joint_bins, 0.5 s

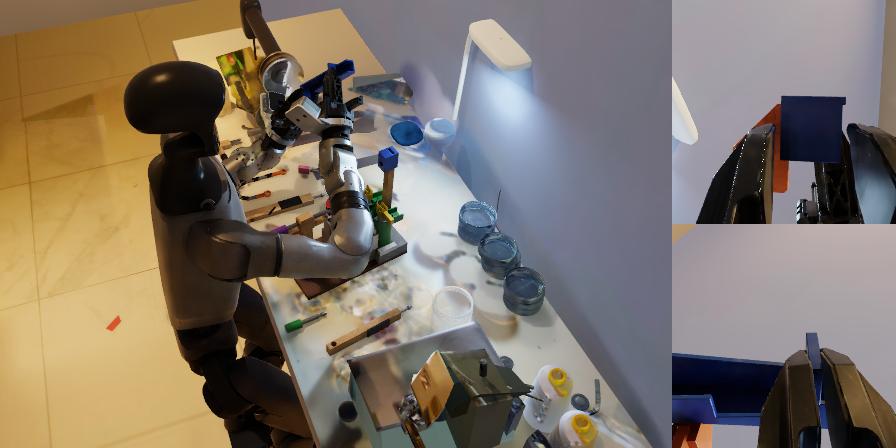R joints -83 -24 67 3 20 -12 -24, 279 161 326, 24 85 46, 45 -52 73, 5. L joints 0 13 19 -19 -97 10 -46, 249 213 253, 52 -9 85, -85 -17 50, 29. Camera -43 -771 1028, 22 63 -75, 94 -33 0

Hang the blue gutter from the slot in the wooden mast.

128 128 128 129 128 127 128 0 130 130 131 133 126 131 122 78
